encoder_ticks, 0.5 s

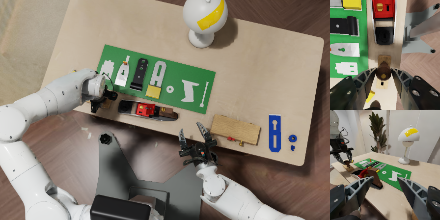R joints -5 -12 -51 -130 57 -25 -33, 371 -141 151, 82 48 -31, 50 -86 0, 66. L joints -15 -47 45 -91 -36 30 -48, 431 240 73, 1 2 -100, -100 2 -1, 34. Camera 163 -93 1413, 20 5 -98, 20 -98 -1
1986,1917,1464,569,2694,1763,1674,66,1881,1515,2558,1016,1635,2393,1496,34

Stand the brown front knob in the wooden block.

1986,1917,1464,569,2694,1763,1674,68,1893,1511,2559,1021,1638,2388,1510,22
